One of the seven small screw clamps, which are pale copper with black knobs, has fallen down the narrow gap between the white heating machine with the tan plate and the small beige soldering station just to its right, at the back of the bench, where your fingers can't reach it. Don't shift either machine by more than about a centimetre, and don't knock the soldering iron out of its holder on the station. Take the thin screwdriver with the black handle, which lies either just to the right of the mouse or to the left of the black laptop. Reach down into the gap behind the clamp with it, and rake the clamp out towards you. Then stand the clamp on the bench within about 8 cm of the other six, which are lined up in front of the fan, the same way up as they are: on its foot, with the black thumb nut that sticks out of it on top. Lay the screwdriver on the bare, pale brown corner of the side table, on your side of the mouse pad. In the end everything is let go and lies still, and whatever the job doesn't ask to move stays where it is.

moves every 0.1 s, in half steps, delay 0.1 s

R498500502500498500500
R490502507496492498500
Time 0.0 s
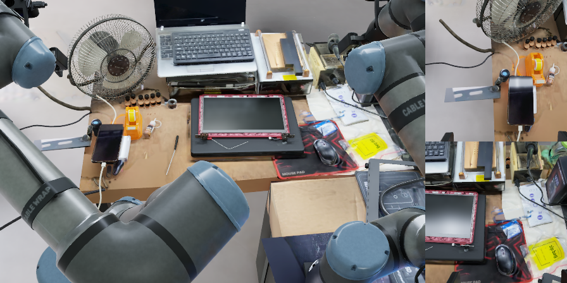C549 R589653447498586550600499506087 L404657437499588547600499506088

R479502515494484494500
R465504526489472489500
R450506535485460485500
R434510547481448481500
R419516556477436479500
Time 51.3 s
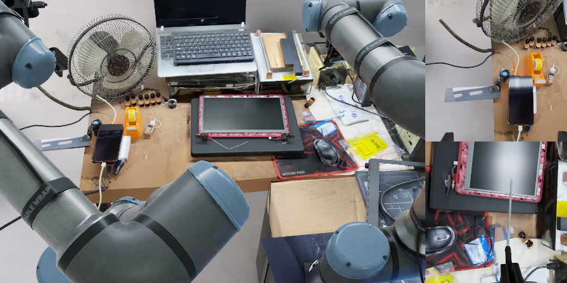C549 R586694493487598513489485598006 L404657437499588547600499506088

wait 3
R504508492498502502494
R513526473496502506494
R529554439491506514494
R545588398489510521494
R557618357484514531494
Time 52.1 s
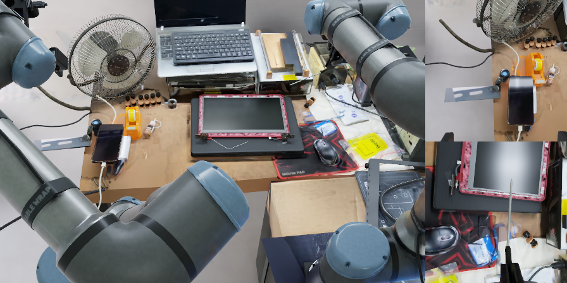C549 R587696490485598512490486599006 L404657437499588547600499506088

R562640315484518539494
R555654281484522547494
R539622322488518539494
R526622305490520544494
R511620292492522546494
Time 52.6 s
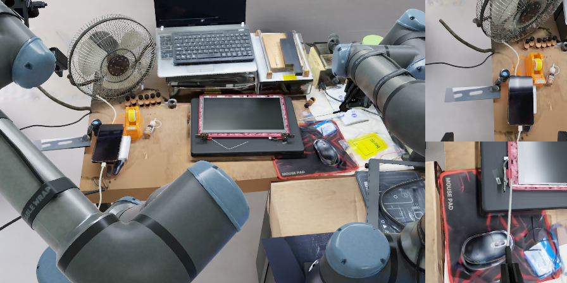C549 R596716464467594506501494600006 L404657437499588547600499506088

R496622271493526550494
R489594317496522540494
R475586316498524542494
R465576326502524540494
R457568332504524540494
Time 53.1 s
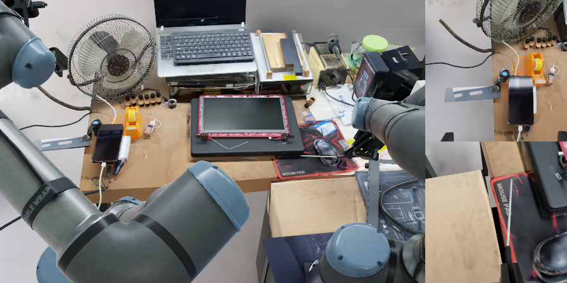C549 R596732434448585509514498599006 L404657437499588547600499506088

R454558349504522536494
R460542386505518528494
R470528424503512518494
R480516457501508510494
R489508477500504506494
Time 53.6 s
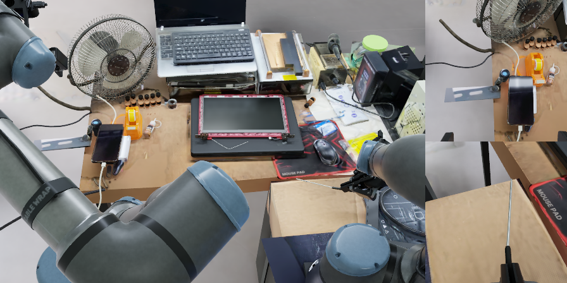C549 R591739414436575516524500597006 L404657437499588547600499506088

R495504488
R496502494
R498502496
hold
hold
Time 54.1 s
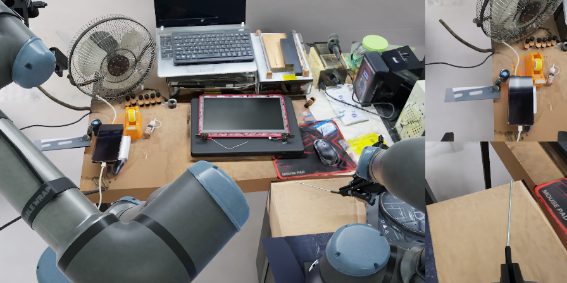C549 R590740412435574517525500597006 L404657437499588547600499506088

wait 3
R500512502
R500522502
R500530502
R500534502
R500536502
R500534502
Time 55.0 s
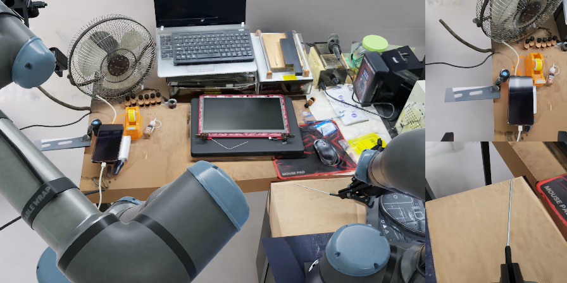C549 R590744412434574517525501597006 L404657437499588547600499506088

R500528502
R500526502
R500524502
R500522502
R500522502
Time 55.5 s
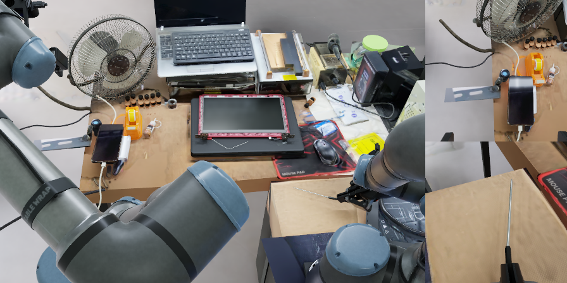C549 R590748412434574517525501597006 L404657437499588547600499506088

R500520502
R500518502
R500516502
R500514502
R500512502
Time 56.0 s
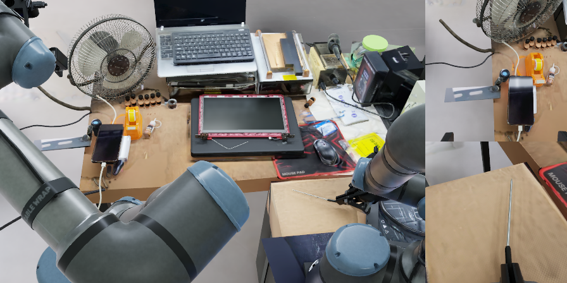C549 R590751412434574517525501597006 L404657437499588547600499506088

R500510502
R500510502
R500510502
R500508502
R500508502
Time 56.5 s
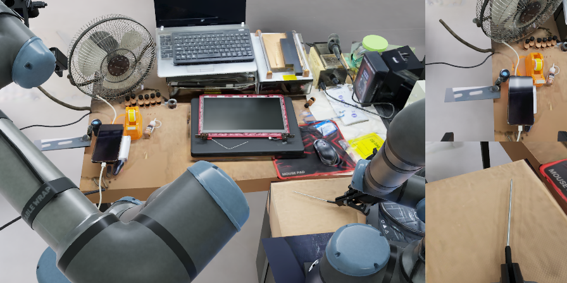C549 R590753412434574517525501597006 L404657437499588547600499506088

R500508502
R500508502
R498508502
R498508500
R498508500
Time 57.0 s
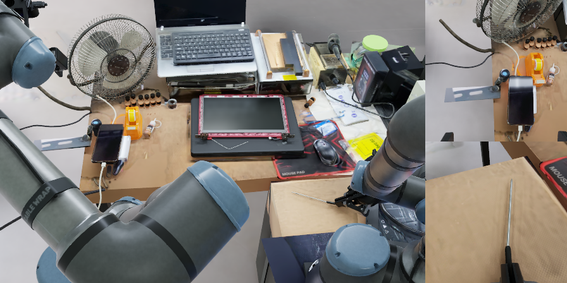C549 R590754412434574517525501597006 L404657437499588547600499506088

R500508500
R500506502
R500504502
hold
hold
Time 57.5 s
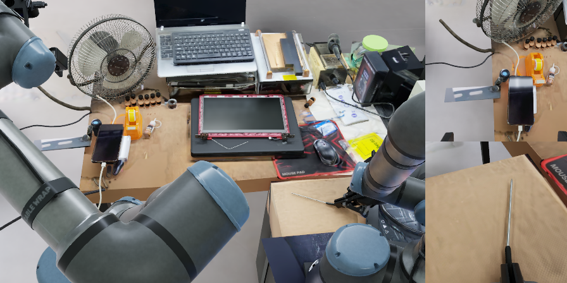C549 R590755412434574517525501597006 L404657437499588547600499506088

hold
R500500502502500498539
R500500500502500498539
R500500500500500500539
R500500500500500500539
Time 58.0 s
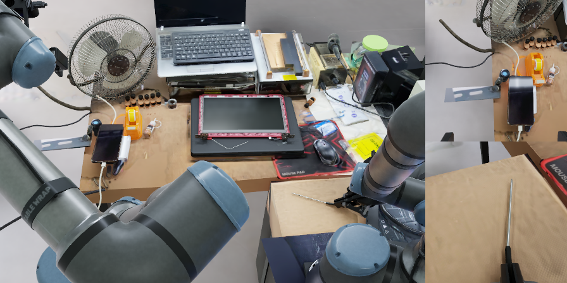C549 R589755413435574517525500597020 L404657437499588547600499506088

R500500500500500500525
R500500500500500500510
hold
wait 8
R499464510500508500500
R501430520500516500500
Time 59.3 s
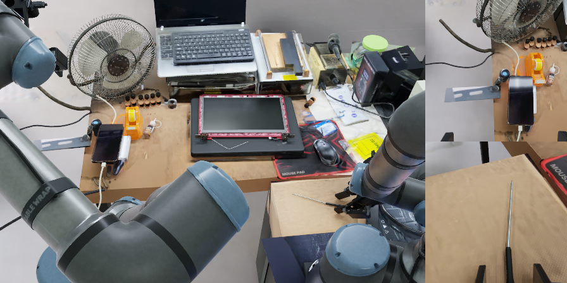C549 R590755413435574517526500597045 L404657437499588547600499506088

R500414536502530500500
R499408550502542500500
R497414558502550500500
R497420564504556502500
R497422566504558502500
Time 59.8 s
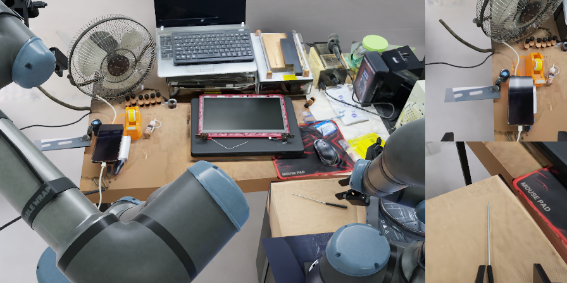C549 R590744418439574528541500591045 L404657437499588547600499506088

R497424566504558502500
R497426566504560502500
R497426566504560502500
R497426568504560502500
R499426568504560502500
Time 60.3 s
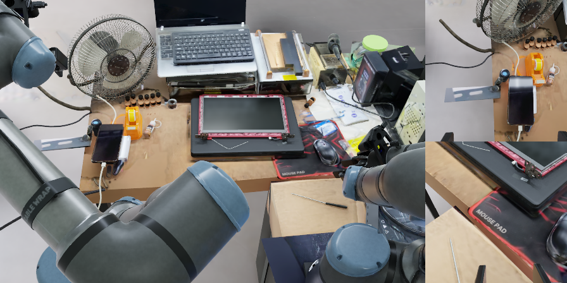C549 R589733428450573546567498575045 L404657437499588547600499506088

R499424568504560502500
R499424568504560502500
R499442552504546502500
R498460534504530502500
R499476520502518502500
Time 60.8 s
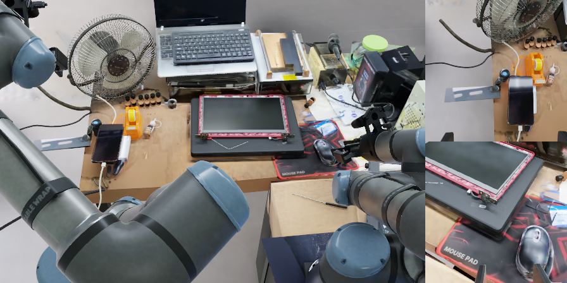C549 R589722438466572560585498552045 L404657437499588547600499506088

R499488510502508502500
R500494504
hold
hold
hold
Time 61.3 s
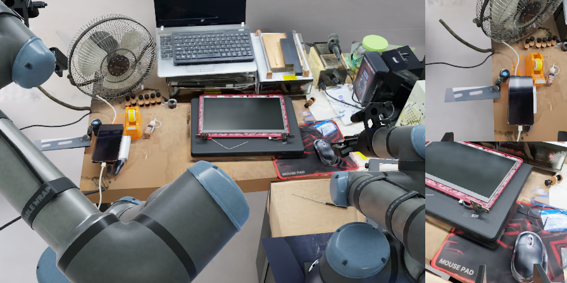C549 R589720440468571562588498547045 L404657437499588547600499506088

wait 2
R502502502498502500500
R503504512496506500500
R509508526490512499500
R516514545486522501500
R521520563480530501500
R526526581476540501500
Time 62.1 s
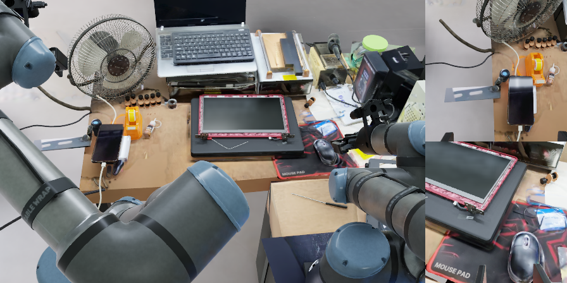C549 R590720443471573562590500543045 L404657437499588547600499506088

R527532598474548501500
R528536612474556499500
R526540625474564497500
R523544635478570495500
R517546645482574493500
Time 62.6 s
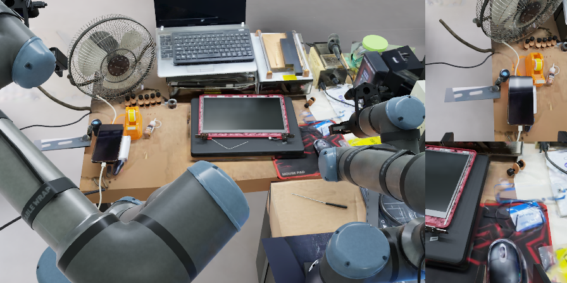C549 R594725458486581557598504518045 L404657437499588547600499506088

R510548649486576491500
R500550652493578490500
R492550652499576488500
R482550649507576486500
R473548643513572485500
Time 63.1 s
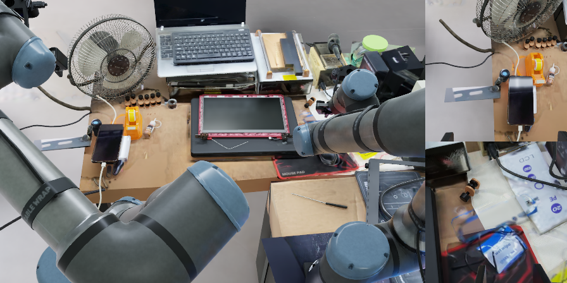C549 R596732480512585552598500478045 L404657437499588547600499506088

R463546636519568485500
R455542626523562483500
R450540616525556485500
R449536601527548485500
R449532588527540487500
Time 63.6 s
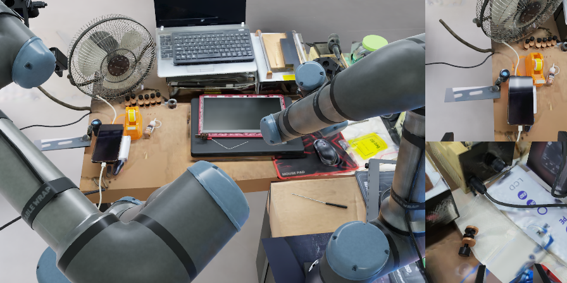C549 R591739500536578551584496446045 L404657437499588547600499506088

R452526574525534489500
R459522558520526491500
R468516540516518493500
R479510525510512495500
R487506513506506496500
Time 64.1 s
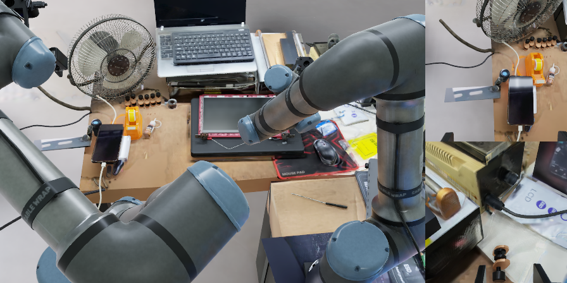C549 R584742511549569553573500432045 L404657437499588547600499506088

R494504506
R498502502
hold
hold
hold
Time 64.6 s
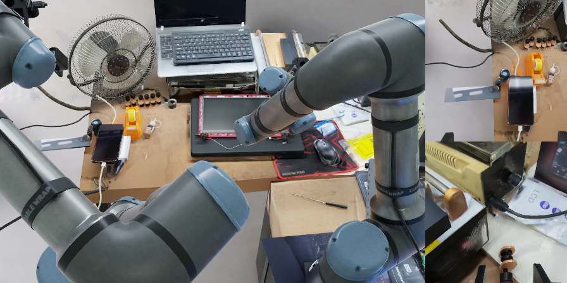C549 R583743512551568553572500431045 L404657437499588547600499506088

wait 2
R506510506500500500493
R511518511500498500493
R517524517500498500493
R521528517
R523528517
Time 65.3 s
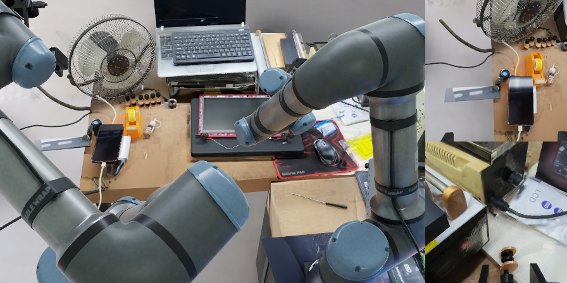C549 R584744513551568553573500431039 L404657437499588547600499506088

R521526517
R519522515
R515522513
R511520511
R510520509
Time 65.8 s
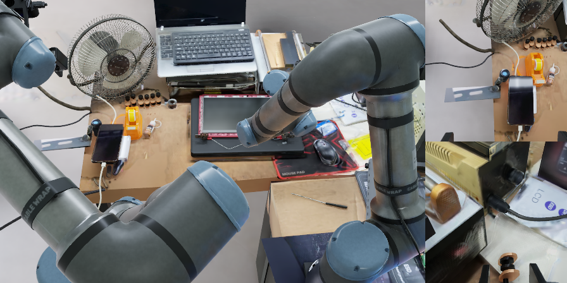C549 R587749516551568553573500431038 L404657437499588547600499506088

R508520506
R508520506
R508518504
R506516504
R506514504
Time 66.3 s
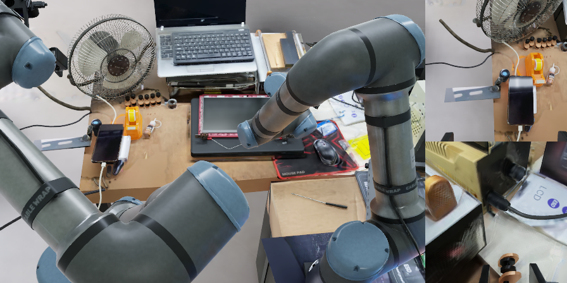C549 R588751517551568553573500431038 L404657437499588547600499506088

R506512504
R506512502500498502500
R506510502
R504510502
R504510502
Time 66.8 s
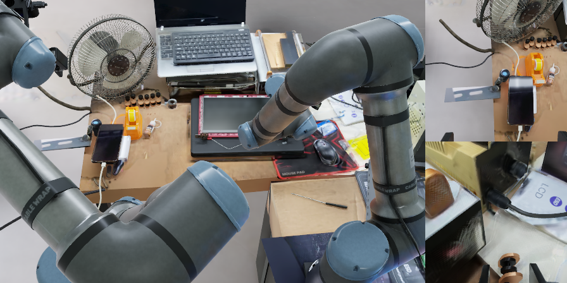C549 R588753517550568554573500432038 L404657437499588547600499506088

R504510502
R504510502
R504508502
R504508502
R504508502
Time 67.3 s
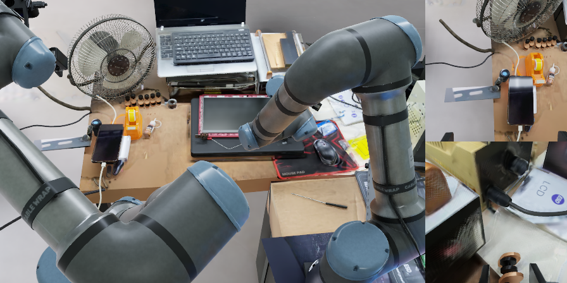C549 R588754518550568554573500432038 L404657437499588547600499506088

R504508502
R504508502
R504508502
R504506502
R504504500
